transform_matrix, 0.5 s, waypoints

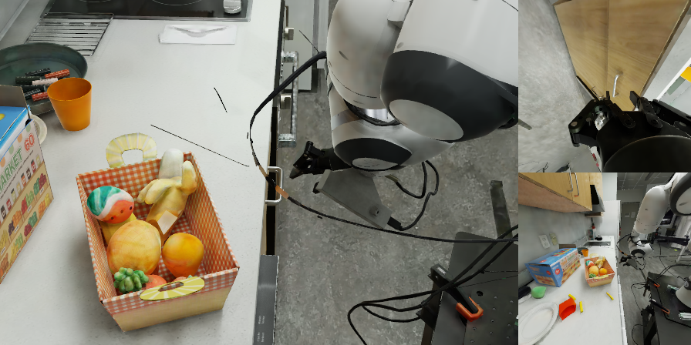R 469 -255 141, 65 -24 -72, 76 23 61, 50. Camera 216 692 959, 27 -73 -63, -94 -34 0
matrix: -0.014 0.757 0.654 0.469 0.942 0.229 -0.244 -0.255 -0.334 0.613 -0.716 0.141; gripper: 0.050

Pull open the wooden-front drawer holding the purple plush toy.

matrix: 0.022 0.746 0.666 0.476 0.932 0.226 -0.283 -0.267 -0.362 0.627 -0.690 0.134
